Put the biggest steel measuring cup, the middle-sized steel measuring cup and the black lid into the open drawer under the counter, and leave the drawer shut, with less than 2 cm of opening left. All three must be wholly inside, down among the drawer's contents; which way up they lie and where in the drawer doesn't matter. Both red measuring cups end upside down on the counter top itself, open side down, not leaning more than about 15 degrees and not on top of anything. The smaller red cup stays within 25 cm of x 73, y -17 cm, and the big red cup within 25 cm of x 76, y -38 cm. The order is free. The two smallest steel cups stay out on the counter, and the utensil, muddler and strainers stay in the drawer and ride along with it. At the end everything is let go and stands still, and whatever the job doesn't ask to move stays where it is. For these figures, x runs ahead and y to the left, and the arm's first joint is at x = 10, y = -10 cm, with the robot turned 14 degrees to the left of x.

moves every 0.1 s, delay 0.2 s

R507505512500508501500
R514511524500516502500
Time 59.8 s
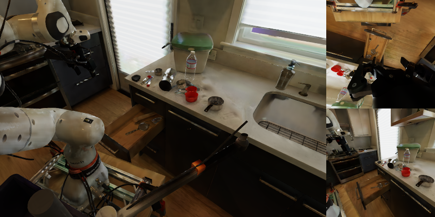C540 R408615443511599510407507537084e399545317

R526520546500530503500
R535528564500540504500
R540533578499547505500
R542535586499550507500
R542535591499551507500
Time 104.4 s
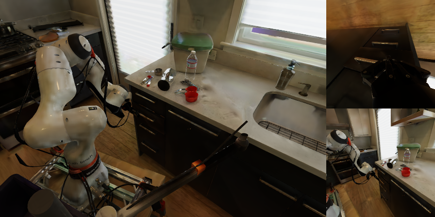C540 R456727495553584512436530570000e400579430

R514500515
R513500515
R512500513
R510500511
R509500510
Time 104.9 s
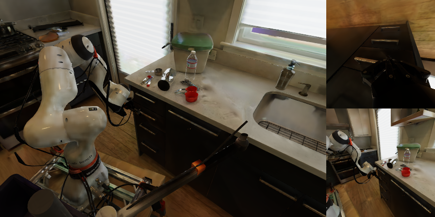C540 R458727497553584512436530570000e402580431

R509499509
R509499509
R509499509
R510498509
R510498509
R509498509
R509497509
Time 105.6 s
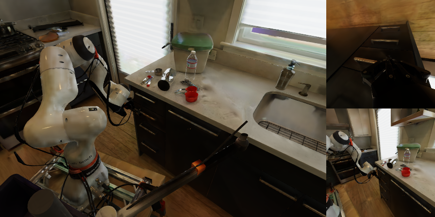C540 R458728498553584511436531570000e402580431

R509497508
R509497508
R501492499
R493488489
R480478472500501501500
R468468455499501502500
R472449447499506512500
R482433446498510522500
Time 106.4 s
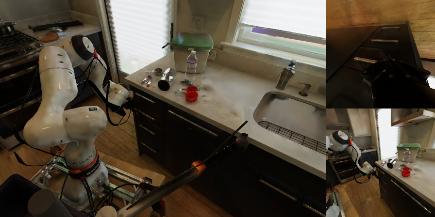C540 R456725496554584512436531570000e404575428

R498423451497514529500
R508418456497514533500
R515413460497515533540
R514414460497516533540
R512415458495520532540
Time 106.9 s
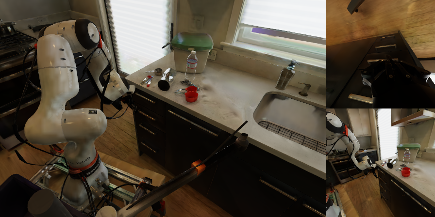C540 R456704485528596504443514581002e418554413

R511418457494523531540
R513420458494529530540
R517423461494533528540
R522425464494537528540
R526428466495539528537
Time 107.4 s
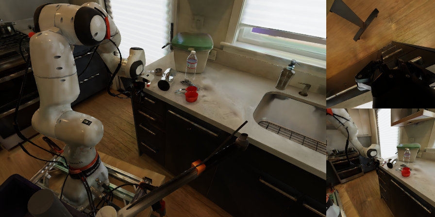C540 R467675472491599496473502596047e432539390

R533434468497540529528
R538439471498541529519
R547452475501540530510
R555464479504539530500
R564479484508537529500
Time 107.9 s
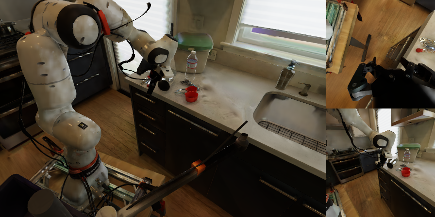C540 R483650460458591507524503597084e437536380

R571491488510534529500
R575500491513531527500
R578504493516529525500
R580507493519527523500
R581507493522525521500
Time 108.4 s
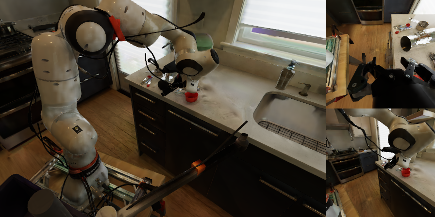C540 R510644452444570544565505576084e451541380

R580508492525523518500
R579508492527522515500e564547492
R567511496525519512500e556544490
R556511501523516509500
R532510512517509506500
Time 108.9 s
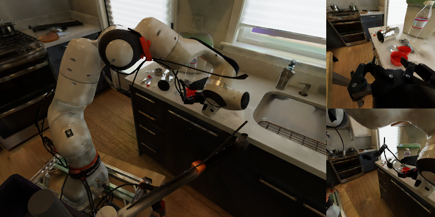C540 R540648446453542578586502550084e470554382

R513508521511504504500
R502502522506500502500
R498496518504499501500
R500493511503500500500
R502493507503500500500
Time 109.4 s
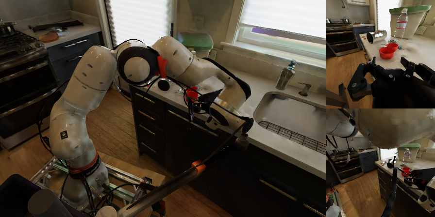C540 R547653449458530586590501544084e479562380

R502494505503501501500
R501495504503501501500
R501495504
R501495504
R496499514
R492502524
R487509535
R483517542
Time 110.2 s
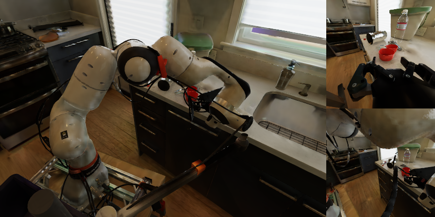C540 R547652451458529586590500544084e479563381

R483519539
R484518532
R488513523
R492508517
R496503510
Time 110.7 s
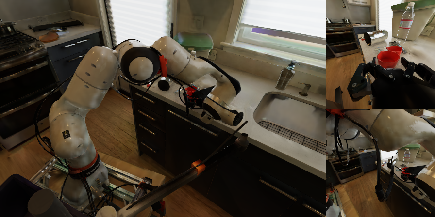C540 R541658464457529585589501545084e479564386

R498501507
R499500505501502500460
R499500504501502500460
R498500504501502500460
R498499504501502500460
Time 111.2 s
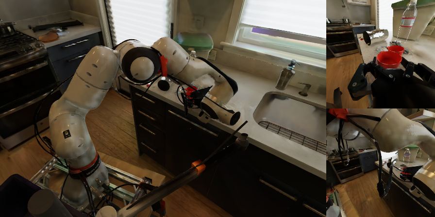C540 R540659465457529586589501545072e478565387

R498500504501502500460
R498500504501502500460
R498500504501502500460
R498500504
R498500504
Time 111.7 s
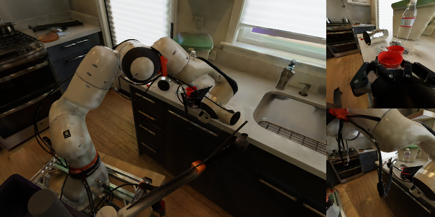C540 R541659465457528586589501545068e478565387

R498500504
R498500502
R496491496
R493482489
R496466484503501493490
R499451480506502487490
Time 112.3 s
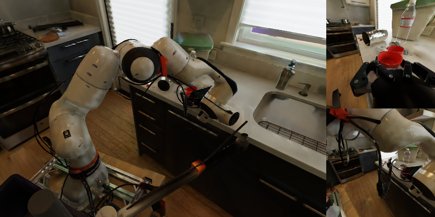C540 R540659466458528586590501544068e477563386

R508449467512503471490
R513452457517505458490
R518460449519506448490
R520466446519507443490
R520473452515508446490
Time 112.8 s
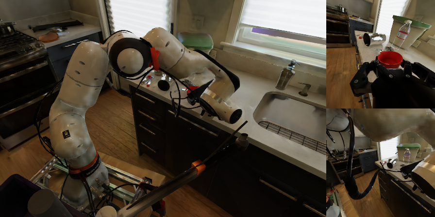C540 R546645457471528591584462539068e471555381

R520478460512508450490
R514482472508506461490
R510485480505505470490
R504488489503503482490
R501490494502502490490
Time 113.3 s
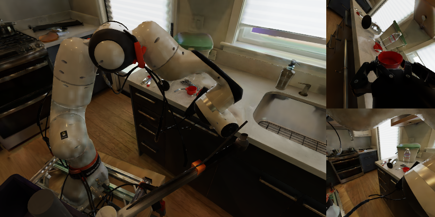C540 R554640443495524597549416524068e466548374

R499491496501501495490
R499492497
R499492497
R499492498
R499491498
